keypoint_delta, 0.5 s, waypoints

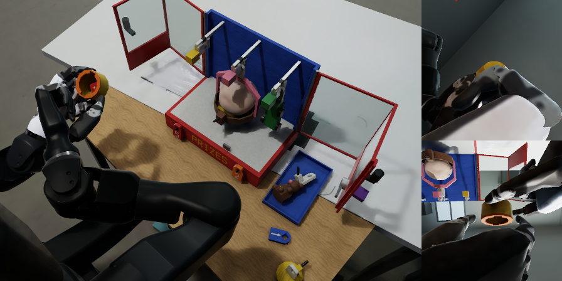R -244 541 458, 49 25 83, -86 -2 52, 65, tips -23 94 167, -25 177 179, -27 98 112, -47 103 114, -63 103 107. L -244 556 485, 81 -53 -25, -5 -49 87, 55, tips 48 99 159, 49 175 163, 42 111 102, 62 113 95, 78 117 89. Camera 821, 0 84 54, 100 0 0

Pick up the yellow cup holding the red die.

R492497475498515499488502503t500500500l500500500 L501501499501521461496478538t500500500
